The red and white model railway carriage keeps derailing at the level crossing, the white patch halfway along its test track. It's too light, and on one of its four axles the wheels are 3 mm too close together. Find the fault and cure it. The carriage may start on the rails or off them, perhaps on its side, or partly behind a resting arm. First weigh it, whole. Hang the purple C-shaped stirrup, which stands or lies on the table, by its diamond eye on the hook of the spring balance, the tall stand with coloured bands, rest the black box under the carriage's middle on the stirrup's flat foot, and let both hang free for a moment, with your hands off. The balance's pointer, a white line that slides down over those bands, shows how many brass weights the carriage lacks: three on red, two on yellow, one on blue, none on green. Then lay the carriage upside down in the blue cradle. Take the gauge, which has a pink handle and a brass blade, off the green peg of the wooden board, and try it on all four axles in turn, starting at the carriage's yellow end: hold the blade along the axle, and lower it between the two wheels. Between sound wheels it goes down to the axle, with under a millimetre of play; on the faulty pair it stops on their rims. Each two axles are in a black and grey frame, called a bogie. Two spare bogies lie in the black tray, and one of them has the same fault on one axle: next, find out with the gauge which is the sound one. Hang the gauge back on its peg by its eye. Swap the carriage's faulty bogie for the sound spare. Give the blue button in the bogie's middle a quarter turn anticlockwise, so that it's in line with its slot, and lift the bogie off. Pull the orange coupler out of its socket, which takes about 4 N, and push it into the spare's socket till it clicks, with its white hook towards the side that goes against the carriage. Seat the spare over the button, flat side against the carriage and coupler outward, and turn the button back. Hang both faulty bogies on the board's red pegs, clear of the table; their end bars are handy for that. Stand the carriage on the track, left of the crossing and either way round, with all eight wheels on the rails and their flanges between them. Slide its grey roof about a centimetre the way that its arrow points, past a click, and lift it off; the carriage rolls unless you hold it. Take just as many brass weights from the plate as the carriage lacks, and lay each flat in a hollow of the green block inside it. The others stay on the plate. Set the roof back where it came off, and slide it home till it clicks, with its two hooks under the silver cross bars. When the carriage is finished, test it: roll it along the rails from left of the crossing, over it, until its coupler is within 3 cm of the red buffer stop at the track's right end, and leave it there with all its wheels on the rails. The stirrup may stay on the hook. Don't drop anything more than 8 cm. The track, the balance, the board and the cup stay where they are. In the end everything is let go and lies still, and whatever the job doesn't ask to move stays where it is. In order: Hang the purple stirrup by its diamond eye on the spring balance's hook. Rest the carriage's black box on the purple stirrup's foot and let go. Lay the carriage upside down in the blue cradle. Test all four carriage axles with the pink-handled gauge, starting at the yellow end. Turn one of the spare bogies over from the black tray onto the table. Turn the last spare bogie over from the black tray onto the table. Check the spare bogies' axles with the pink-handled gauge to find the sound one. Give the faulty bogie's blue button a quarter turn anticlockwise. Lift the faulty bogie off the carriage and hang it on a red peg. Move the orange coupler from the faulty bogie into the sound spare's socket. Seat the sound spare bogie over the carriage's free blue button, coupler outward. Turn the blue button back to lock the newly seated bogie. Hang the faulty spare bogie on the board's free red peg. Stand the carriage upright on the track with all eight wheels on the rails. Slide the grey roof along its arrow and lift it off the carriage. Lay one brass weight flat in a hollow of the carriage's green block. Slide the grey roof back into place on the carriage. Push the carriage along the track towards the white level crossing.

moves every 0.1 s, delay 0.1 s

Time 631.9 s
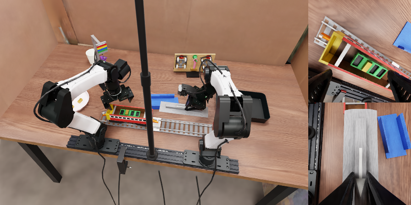C549 R536690408453588508515499599018 L459696417511599509588486546089

L501490502491475488500
L502489503491475488500
L501489502491475488500
L501489503492475488500
R490504497499500499500 L501489503492474488500
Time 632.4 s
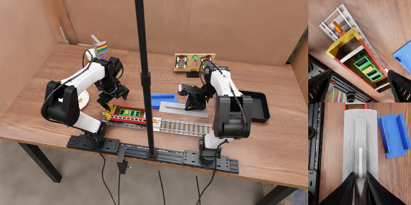C549 R536690408453588508515499599018 L455696417517598502566487574089

R481508494498499498500 L501489503492474488500
R470508493 L501493500491475489500
R468509492497503500500 L501496498490476490500
R478508493496505500500 L503496497492483491500
R482507493495506500500 L504497498493484492500
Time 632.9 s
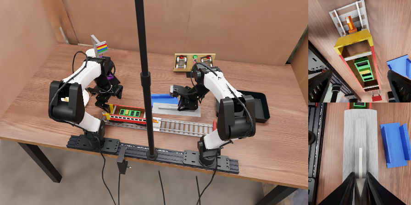C549 R525691408453588507511498599018 L452697417525597497540493591089

R483506495496504500500 L504497499495485492500
R482505496497503500500 L503498500495485492500
R485506496497503500500 L504498499495487493500
R490506496497503500500 L505498498496491494500
R492506496497503500500 L506500498497493494500
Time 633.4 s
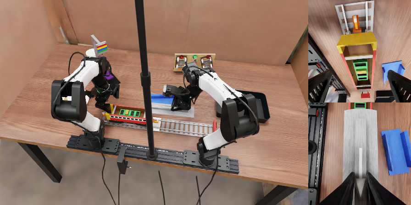C549 R519690408453588508512498599018 L452697417528596497527495596089

R492506497497502500500 L506502498497494494500
R491505497 L506504498497494494500
R491505498 L507504499498494495500
R491503499499501500500 L507504499498494495500
R492502499 L507503499498495495500
